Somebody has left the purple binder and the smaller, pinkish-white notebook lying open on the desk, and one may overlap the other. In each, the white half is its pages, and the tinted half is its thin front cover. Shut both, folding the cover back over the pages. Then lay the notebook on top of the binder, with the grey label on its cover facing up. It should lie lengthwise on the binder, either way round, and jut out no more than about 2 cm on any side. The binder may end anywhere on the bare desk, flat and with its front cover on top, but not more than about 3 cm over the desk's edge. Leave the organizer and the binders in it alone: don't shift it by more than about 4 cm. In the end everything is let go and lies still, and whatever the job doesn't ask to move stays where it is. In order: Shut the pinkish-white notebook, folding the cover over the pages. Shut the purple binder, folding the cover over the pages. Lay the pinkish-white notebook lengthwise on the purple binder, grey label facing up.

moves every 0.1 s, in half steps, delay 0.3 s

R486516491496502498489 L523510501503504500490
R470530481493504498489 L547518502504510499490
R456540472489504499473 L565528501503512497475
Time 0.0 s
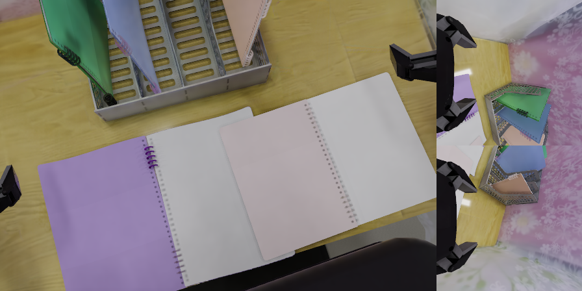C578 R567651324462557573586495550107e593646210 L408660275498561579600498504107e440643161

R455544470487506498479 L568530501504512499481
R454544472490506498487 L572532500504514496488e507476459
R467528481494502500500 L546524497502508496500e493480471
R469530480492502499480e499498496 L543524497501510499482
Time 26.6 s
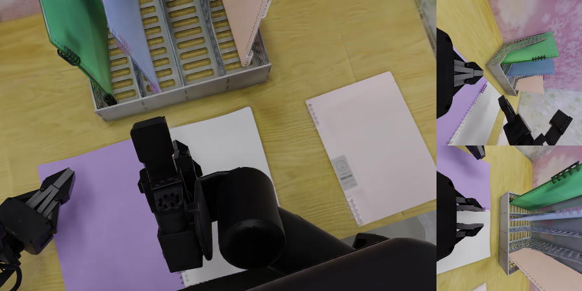C578 R471682283483577562596500527031e559653224 L432682272550537579585500447000e417625153

R485504492 L478500493
R485504492 L478500493
R488502495 L482502495
R489502496 L485502498
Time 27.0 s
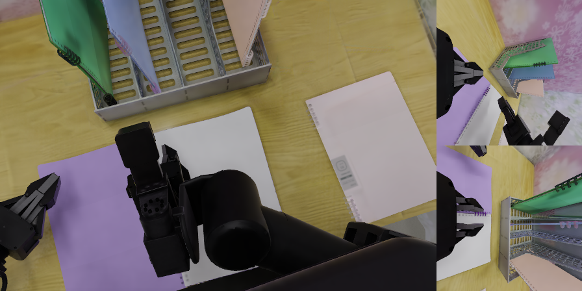C578 R467684281483577561596499528031e558653228 L427683271549537579585499448000e416625152

R492502497499498501500 L487500498
R492502497 L487498498500498500500
R493502498 L487498498
R492502497 L486500496
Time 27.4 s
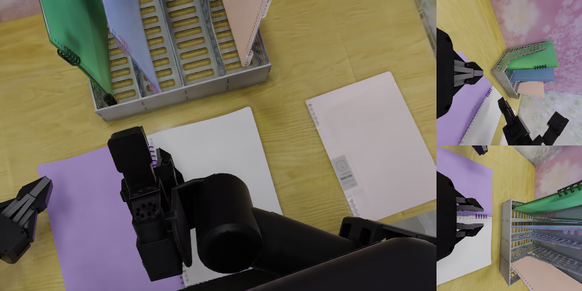C578 R465684280482577561596500528031e557653230 L424683270549537579585499448000e416624152

R493500498 L490500498
R496498498 L494500500
hold
hold
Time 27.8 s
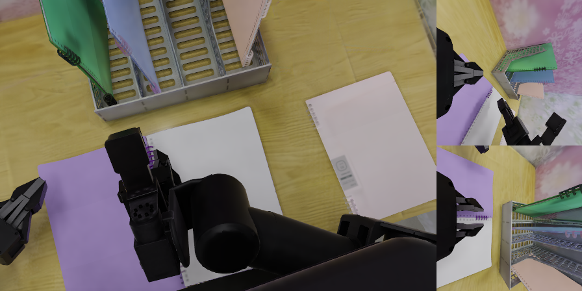C578 R464685280482578560596500529031e556652231 L422683269548537580586499449000e416624152

hold
R496522511496500498500
R494544521493502498500
R497558532492504497500
R497564532490502495500
R500538524495502497500
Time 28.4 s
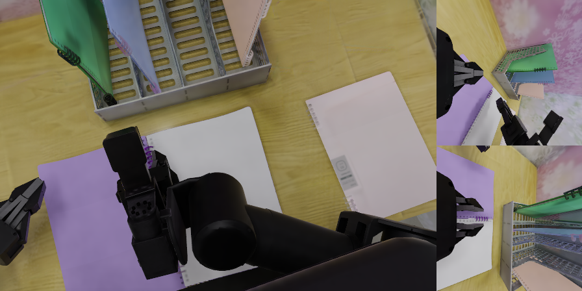C578 R463689281482579558596500529031e556652234 L422683269548537580586499449000e416624152

R500534518496502498500
R496548517493502498500
R501544513
R501528507
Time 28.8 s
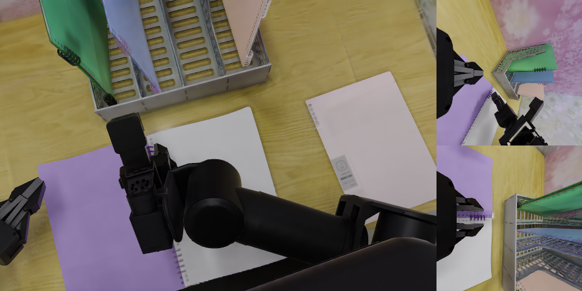C578 R462699286484583554596501527031e554651239 L422683269548537580586499449000e416624152

R500518500
R500512500e504496520
R501508499e507496523
R506508500
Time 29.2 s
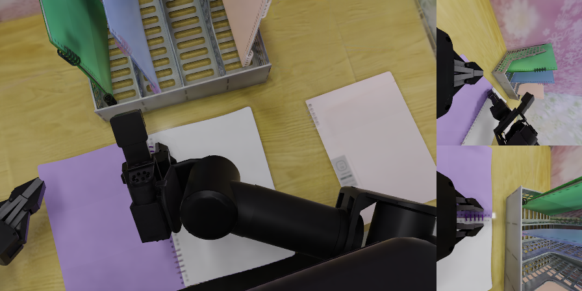C578 R462705287485584552596500527031e553651241 L422683269548537580586499449000e416624152

R506508500500500497468
R506508500499500499468
R508510501500500497481
R509508498499500499493
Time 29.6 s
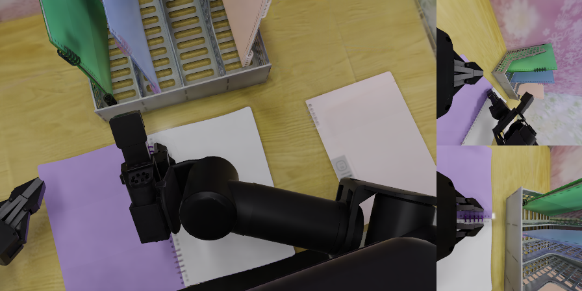C578 R461705287485584553596501527019e554650244 L422683269548537580586499449000e416624152

R509508498499500499493
R509508498499500499493
R511490498501500499493
R514472498504500499493
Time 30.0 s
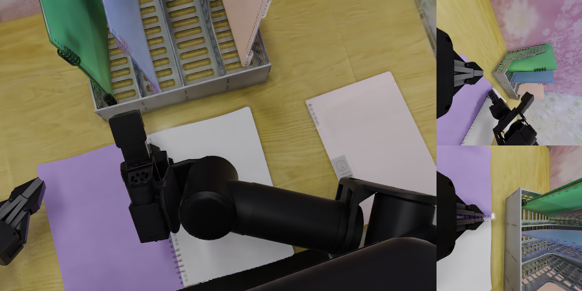C578 R461705288485583553596501527007e554650244 L422683269548537580586499449000e416624152

R520450501507500502493
R527438503508500503493
R521462503505500503493e526500512
R530470503505498503493e538500509
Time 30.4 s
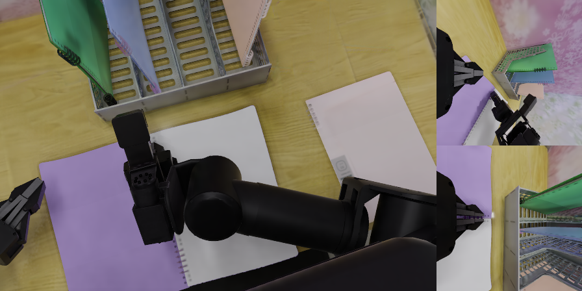C578 R464700288485582555596500526007e557650245 L422683269548537580586499449000e416624152

R549464507510498502493
R537474505507500502493
R530488503506500500493 L500520503
R535488504506500500493 L497538505
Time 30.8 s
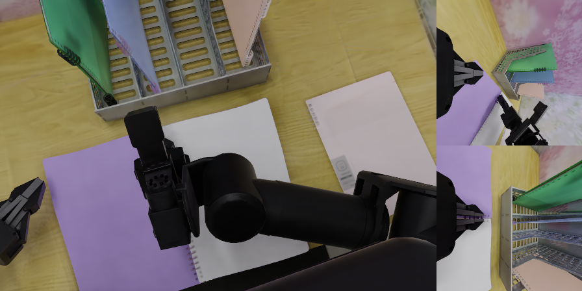C578 R470693288483579559596500527007e563651246 L422683269548537580586499449000e416624152

R527492503 L500550506
R508496501e507504483 L501548507
Re498504483 L502542506
L504534504
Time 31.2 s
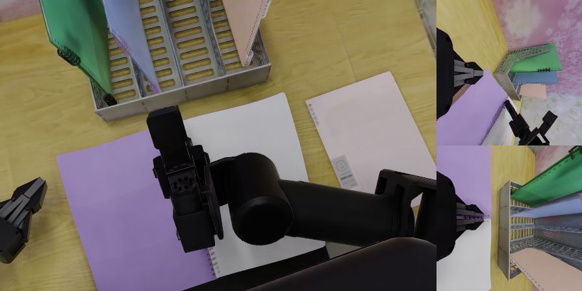C578 R477690289483577562596500527007e571651245 L421689270548537580586500449000e416627155

L503526503
L504522502
L504518502
L506516500
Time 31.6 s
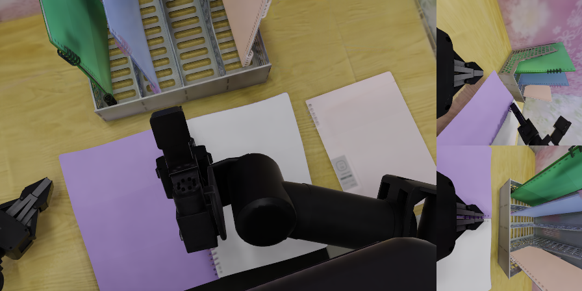C578 R477690289483577562596500527007e571651244 L421696271548537580586499449000e418632159

L504514499
Re498504486 L504514499
Re497504484 L506514500
L506514500
